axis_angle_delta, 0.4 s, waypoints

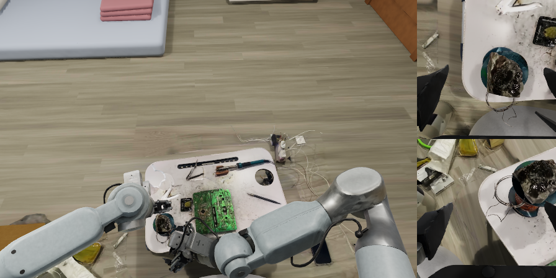R 269 202 368, 24 66 -71, 94 -34 -1, 92. L 370 258 402, 20 3 -98, 17 -99 0, 92. Camera 133 72 1219, 55 -3 -84, -5 -100 0

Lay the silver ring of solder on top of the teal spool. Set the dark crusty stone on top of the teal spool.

right position: -0.1 -0.6 0.6; rotation: -0.31 -0.38 -0.87 0.8; gripper: 9.2
left position: 0.1 -0.1 0.1; rotation: -0.34 -0.84 -0.42 0.3
